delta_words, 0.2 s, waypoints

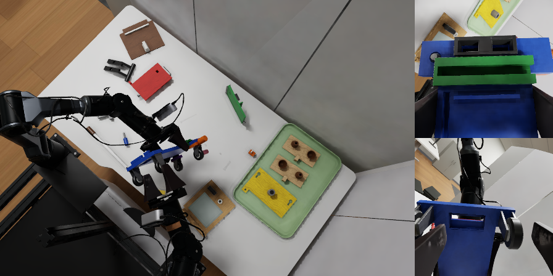R -139 847 85, -39 -9 92, 61 -77 18, 100. L -101 956 166, 70 47 -54, 67 -70 25, 91. Camera 1191, 0 98 22, 100 0 0

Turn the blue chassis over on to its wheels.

R right 7 down 29 away 3 tipnear 6 cw 2 L right 7 away 5 tipaway 7 cw 5 tipright 4 close 41
